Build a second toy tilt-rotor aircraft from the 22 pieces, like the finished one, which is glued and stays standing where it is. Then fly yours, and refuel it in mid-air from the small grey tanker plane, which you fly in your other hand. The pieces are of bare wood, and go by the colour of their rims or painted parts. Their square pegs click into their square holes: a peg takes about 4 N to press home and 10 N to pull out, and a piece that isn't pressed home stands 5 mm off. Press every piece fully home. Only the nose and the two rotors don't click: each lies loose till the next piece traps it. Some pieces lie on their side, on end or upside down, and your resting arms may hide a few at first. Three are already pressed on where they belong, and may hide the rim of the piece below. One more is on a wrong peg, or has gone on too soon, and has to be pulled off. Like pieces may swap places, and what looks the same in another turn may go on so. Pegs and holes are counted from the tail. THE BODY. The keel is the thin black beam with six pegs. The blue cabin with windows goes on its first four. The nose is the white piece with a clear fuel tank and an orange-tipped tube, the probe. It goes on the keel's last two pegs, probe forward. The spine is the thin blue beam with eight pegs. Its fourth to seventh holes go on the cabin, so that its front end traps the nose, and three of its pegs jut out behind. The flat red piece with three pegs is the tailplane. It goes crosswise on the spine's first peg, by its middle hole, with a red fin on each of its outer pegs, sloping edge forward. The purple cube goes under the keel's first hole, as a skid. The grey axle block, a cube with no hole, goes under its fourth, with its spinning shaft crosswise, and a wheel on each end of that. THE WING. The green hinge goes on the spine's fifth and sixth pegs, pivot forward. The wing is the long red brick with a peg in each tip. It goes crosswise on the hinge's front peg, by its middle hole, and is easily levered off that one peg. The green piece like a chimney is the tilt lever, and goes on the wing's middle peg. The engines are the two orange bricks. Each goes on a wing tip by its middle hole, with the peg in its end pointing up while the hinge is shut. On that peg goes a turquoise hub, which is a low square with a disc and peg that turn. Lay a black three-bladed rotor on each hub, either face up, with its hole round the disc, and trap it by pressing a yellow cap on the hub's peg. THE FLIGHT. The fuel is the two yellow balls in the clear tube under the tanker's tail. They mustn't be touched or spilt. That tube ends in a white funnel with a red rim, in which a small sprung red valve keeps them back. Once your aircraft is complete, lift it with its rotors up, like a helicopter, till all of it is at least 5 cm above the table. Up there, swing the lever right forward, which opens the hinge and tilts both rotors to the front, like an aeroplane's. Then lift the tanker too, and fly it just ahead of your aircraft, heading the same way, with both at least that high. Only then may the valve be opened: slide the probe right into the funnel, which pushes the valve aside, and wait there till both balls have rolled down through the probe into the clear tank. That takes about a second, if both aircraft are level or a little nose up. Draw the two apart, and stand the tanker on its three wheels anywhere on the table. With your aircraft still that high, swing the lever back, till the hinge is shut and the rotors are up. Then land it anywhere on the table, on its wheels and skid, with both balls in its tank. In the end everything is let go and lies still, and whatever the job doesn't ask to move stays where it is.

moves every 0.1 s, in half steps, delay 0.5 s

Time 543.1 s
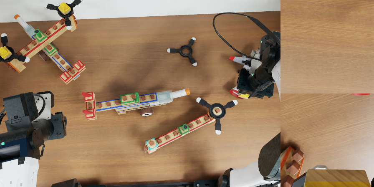C569 R581684324499600501599501484030 L434675300493591541599501516055

R481530459494460499490
R492536473498474500490
R495528495504482499490
R494508507510486500490
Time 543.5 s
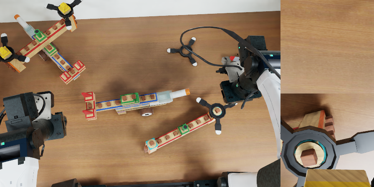C569 R570679317499600501598501522030 L434675300493591541599501516055

R495494511513490499490
R494488507510492500490
R496488501508494500490
R494488499506494499490
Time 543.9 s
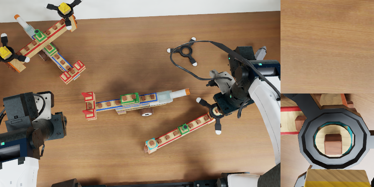C569 R567685312499600496592502538030 L434675300493591541599501516055

R496488499506494499490
R496486499506494499490
R494486499506494499490
R496490499504494499490
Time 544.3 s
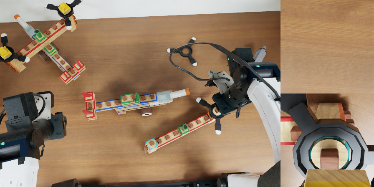C569 R567687314499600499591501540030 L434675300493591541599501516055

R499494498
hold
hold
R501510496496500499490
R502520492492500500490
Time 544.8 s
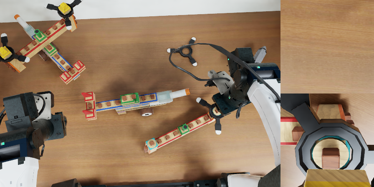C569 R566686314499600501591500542030 L434675300493591541599501516055

R500532490492500500490
R501540494492500498490
R500538498494500499490
R501532502
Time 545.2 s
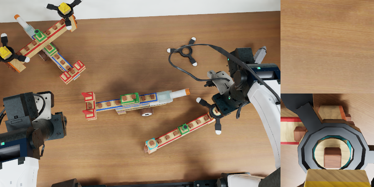C569 R566686314499600501590500543030 L434675300493591541599501516055

R501522506498500500490
R502516511500500500490
R500512508
R501512504
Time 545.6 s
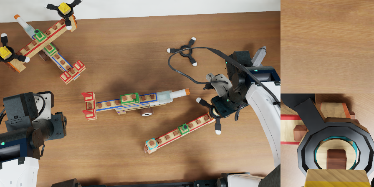C569 R566689312499600500590501544030 L434675300493591541599501516055

R502512500
R502512500
R502512500
R502512500
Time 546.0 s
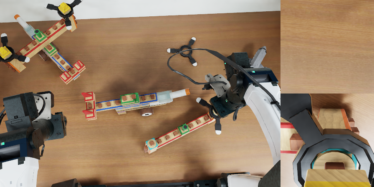C569 R566691314499600501590500544030 L433675300493591541599501516055

R502510500
R502506500
hold
hold
hold
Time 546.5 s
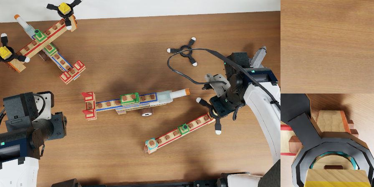C569 R566692314499600501590501544030 L433675300493591541599501516055

hold
R500504500
R500508498496500499490
R500512498
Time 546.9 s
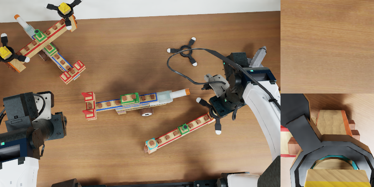C569 R566693314499600500590501544030 L433675300493591541599501516055

R500514498492500498490
R501514496492500498490
R500514498494500499490
R500514498494502499490
R501514496494502499490
R501514496494502499490
R501514496494500499490
R501514496494500499490
R501514496494500499490
R501514496494502499490
R501514496494502499490
R501514496494502499490
R501514496494500499490
R501514496494500499490
R501514496494500499490
R501514496494502499490
R501498502500500500490
R500484508506500499490
R500488498502500499490
R500494490500500500490
R501494494502500499490
R500494500
R500492500
R500492502
R501492502
R501492502
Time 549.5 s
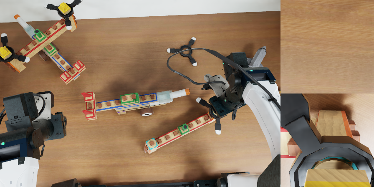C569 R566693314499600499590501544030 L433675300493591541599501516055

R500492502
R500492502
R500492502
R500492502
R500492502
R500492502
R500494502
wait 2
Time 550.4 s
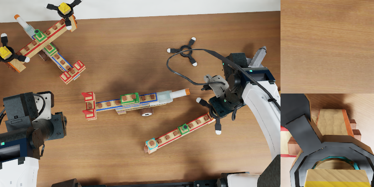C569 R566693314500600499590501544030 L433675300493591541599501516055

hold
hold
R500498502
R499498504
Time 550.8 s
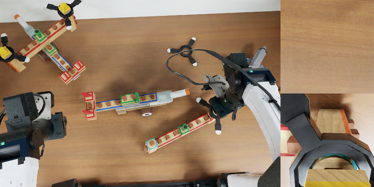C569 R566692314500600501590500544030 L433675300493591541599501516055

hold
R499494504504500501490
R500490508
R500496498500500502490
R498504489496500501490
R498506491
R499506498500502502490
R498506500
R499506496
R499506496
R499506496
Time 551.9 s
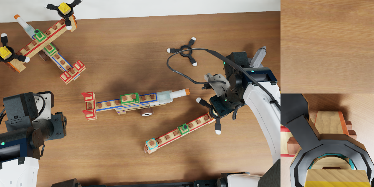C569 R566692314500600501590500544030 L433675300493591541599501516055

R501508496
R499508496
R499508496
R499506496
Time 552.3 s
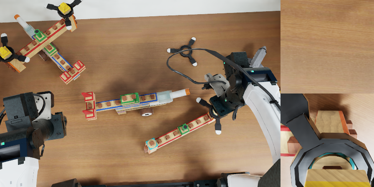C569 R566691314500600502590499544030 L433675300493591541599501516055

R499508496
R499506496
R499506496
R499504498
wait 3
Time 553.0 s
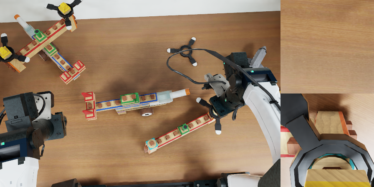C569 R566692314500600501590500544030 L433675300493591541599501516055

R500504500
R500506498496500499490
R500510498
R500512498494500499490
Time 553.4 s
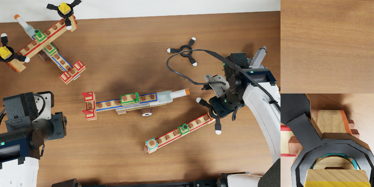C569 R566692314499600501590500544030 L433675300493591541599501516055

R500514498492500498490
R503518497490500500490
R502514499492500498490
R500510498494500499490
R500506498
R502506499
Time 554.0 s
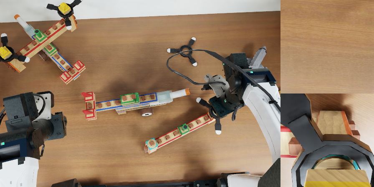C569 R566693314499600500590501544030 L433675300493591541599501516055

R502506499
R500506498
R500506498
hold
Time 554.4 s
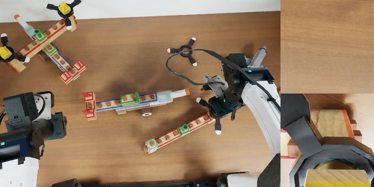C569 R566694314499600499590501544030 L433675300493591541599501516055

hold
R502508492
R503512486
R504518482
R503524480
R502520482
R502522482
R505524477494500501490
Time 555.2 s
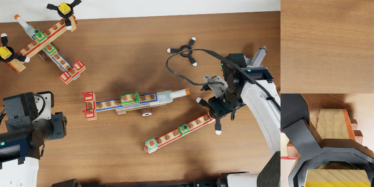C569 R566695314500600498590501543030 L433675300493591541599501516055

R507524469494502501490
R502524484490500500490
R493524503486496499490
R498522491484498498490
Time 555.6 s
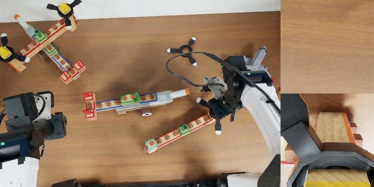C569 R566696313499600500590500543030 L433675300493591541599501516055

R508518475488502497490
R507516481496502499490
R504510493500500500490
R501504496502500500490
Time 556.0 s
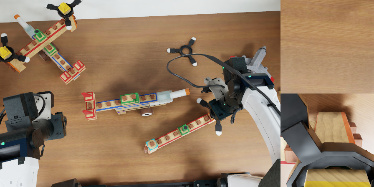C569 R566696313499600501590501543030 L433675300493591541599501516055

R502500500504500499490
hold
R502500500
hold
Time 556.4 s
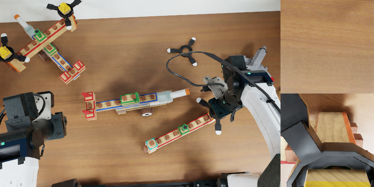C569 R566696313499600500590501543030 L433675300493591541599501516055

hold
hold
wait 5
R502500500500500500514
R500500500500500500508
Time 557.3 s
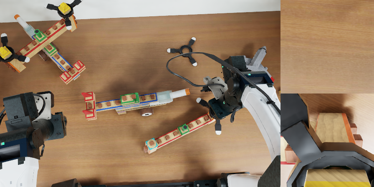C569 R566696313499600501590500543030 L433675300493591541599501516055

R500500500500500500506
hold
hold
hold
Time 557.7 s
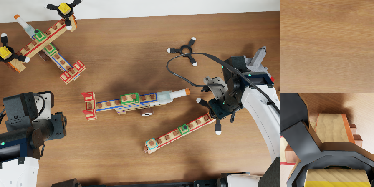C569 R566696313499600501590500543031 L433675300493591541599501516055

hold
R500482508502500500500
R500468516
R500436527510500502500
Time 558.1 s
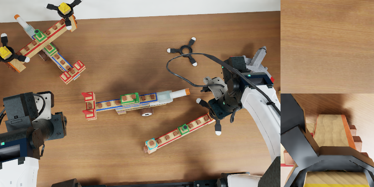C569 R566696313499600502590500543038 L433675300493591541599501516055

R500410537514500501500
R501418523510500500500
R502432511506500501500
R501460496500500500500
R500474498500500500500
R501482502
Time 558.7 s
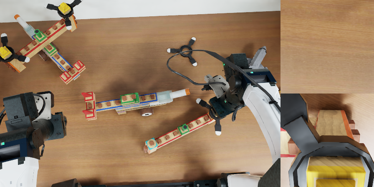C569 R566691314499600501590500543038 L433675300493591541599501516055

R502482509
R501482513506500501500
R501482513508500502500
R501484515508500502500
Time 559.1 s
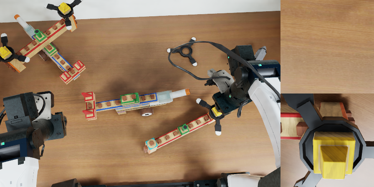C569 R566683313499600499590501543038 L433675300493591541599501516055

R501484513508500502500
R500486510
R499490506
R499494504
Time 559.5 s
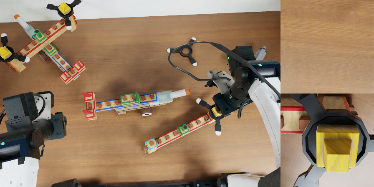C569 R566683312499600497590502543038 L433675300493591541599501516055

R498496501
hold
hold
hold
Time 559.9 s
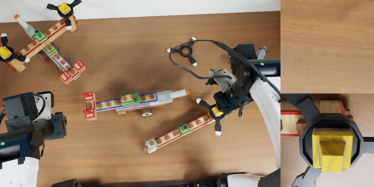C569 R566682313499600500590501543038 L433675300493591541599501516055

R496498499
R496498499
hold
hold
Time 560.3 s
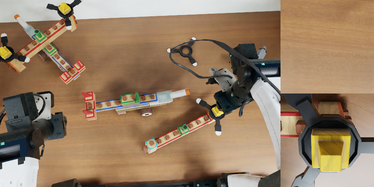C569 R566681313499600501590500543038 L433675300493591541599501516055

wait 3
R499490506502500500500
R499478514504500501500
R496478528
R493486537500498500500
R486502575498498501540
R481514607498498501540
R472526637501496504522
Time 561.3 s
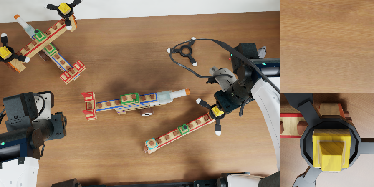C569 R566679314498600502590500543038 L433675300493591541599501516055

R468536653505496505500
R465548658509498506500
R461560655509498506500
R459574649509498506500
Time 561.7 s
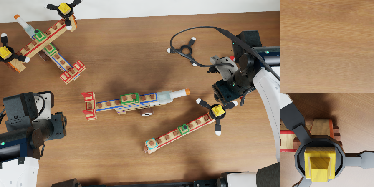C569 R565675323498600505590500543068 L433675300493591541599501516055

R456586644509498506500
R457596630506498508500
R458604619504498507500
R461598596504500507500
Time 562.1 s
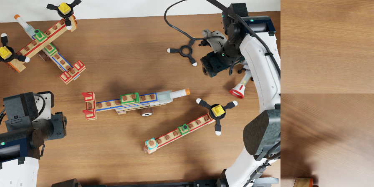C569 R561680353495599512589499545081 L433675300493591541599501516055

R465592578505500505500
R472570549
R477554536501500504500
R483540519
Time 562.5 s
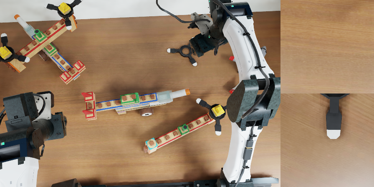C569 R556690374492598519589498546081 L433675300493591541599501516055

R488532509
R489530504
R489532502
R490536500
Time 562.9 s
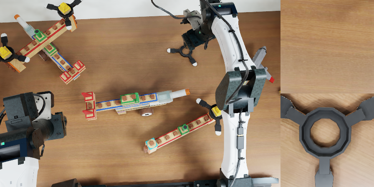C569 R552701388489597524588498547081 L433675300493591541599501516055

R490538498494502501500
R493532496
R495520497
R499516494
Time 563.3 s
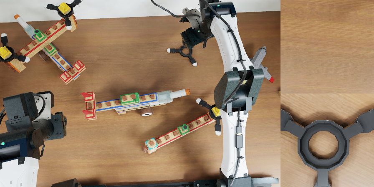C569 R551701389488596525588498547081 L433675300493591541599501516055

R501516494
R501512494
R501508496
R500504498
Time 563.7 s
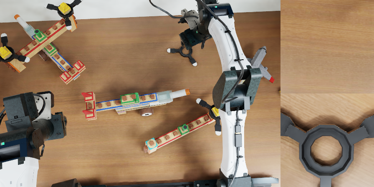C569 R550703390488596525588499547081 L433675300493591541599501516055

hold
hold
hold
hold
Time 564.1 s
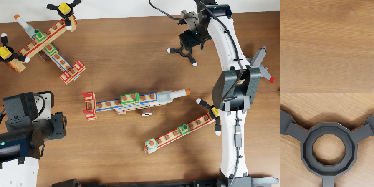C569 R550705389488597523589500546081 L433675300493591541599501516055

R499510496498500500500
R498522489496500499500
R496544489494500499500
R494554490494500499500
R494546501
R494544507500500500500
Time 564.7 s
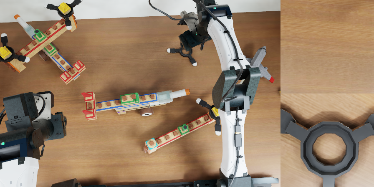C569 R550706389488597523589500546081 L433675300493591541599501516055

R496540507
R499536504
R500530502500500500500
R499526504
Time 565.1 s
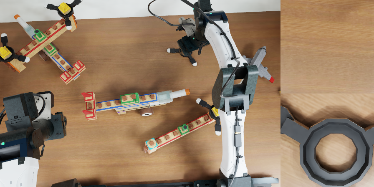C569 R549714388488597520588501547081 L433675300493591541599501516055

R499514506502500500500
R498504510504500499500
R498500508
hold
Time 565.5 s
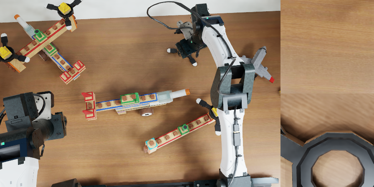C569 R549721389488597521588501547081 L433675300493591541599501516055

hold
hold
R500500500500502500460
R502500500500502500460
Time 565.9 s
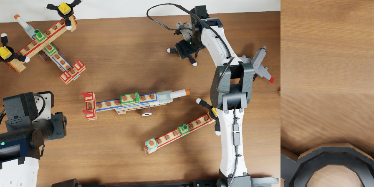C569 R548723391488597523588500547081 L433675300493591541599501516055

R502502500500500500460
R502502500500500500460
R500500500500500500460
R500500500500500500460
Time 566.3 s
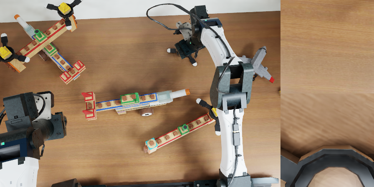C569 R548723391488597523588500547070 L433675300493591541599501516055

hold
hold
hold
hold
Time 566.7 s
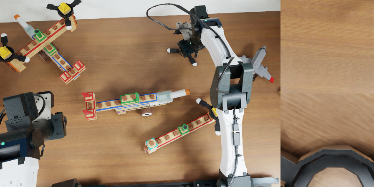C569 R548723391488597523589500546055 L433675300493591541599501516055

R501482506504500501490
R499462512506500501490
R494430515510500500490
R491398522514500501490
R465388502510496500490
R439386480506494499490
R413392449504492499490
R398376443510492500490
R395362424512496501490
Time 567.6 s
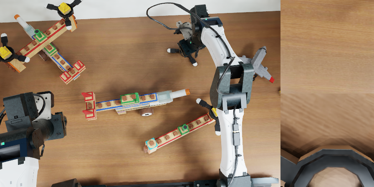C569 R548719390488597521589501546055 L433675300493591541599501516055

R394366409510498500490
R402384391508500500490
R409398380506502499490
R423404371506502499490
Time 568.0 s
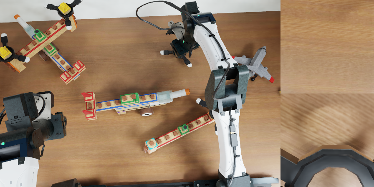C569 R537714383488598516586503551055 L433675300493591541599501516055

R432406369508504500490
R446412362510504502490
R458418357510504502490
R474426350510504502490
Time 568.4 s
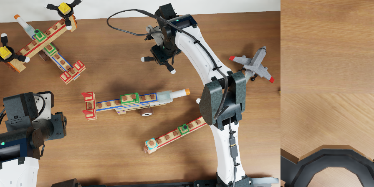C569 R515698363487598514582503557055 L433675300493591541599501516055

R485434346512504503490
R504446345512504503490
R511456338509504506490
R529470351509504506490
